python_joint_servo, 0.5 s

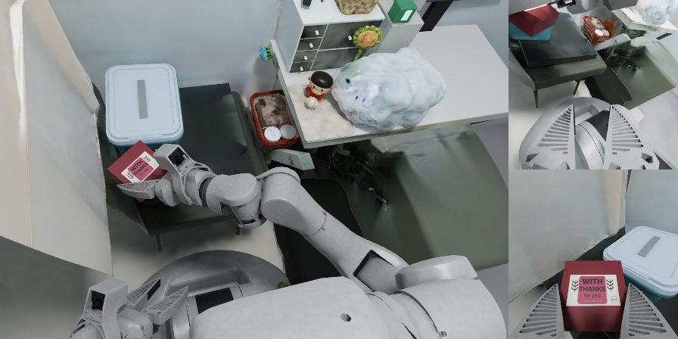R joints -45 -23 -36 -136 49 -67 -29, 453 116 194, 59 55 -59, 65 -76 -5, 112. L joints 146 49 -37 -160 -56 27 -3, 172 95 175, 41 -60 -69, -49 -78 38, 62. Camera 37 58 982, 41 -23 -88, -25 -96 14
right.servo_j([-0.785, -0.404, -0.634, -2.374, 0.863, -1.164, -0.503])
right.gripper.move(0.112)
left.servo_j([2.548, 0.854, -0.639, -2.793, -0.982, 0.470, -0.048])
left.gripper.move(0.062)

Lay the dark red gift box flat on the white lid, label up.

right.servo_j([-0.576, -0.525, -0.665, -2.280, 0.890, -1.083, -0.327])
right.gripper.move(0.103)
left.gripper.move(0.061)
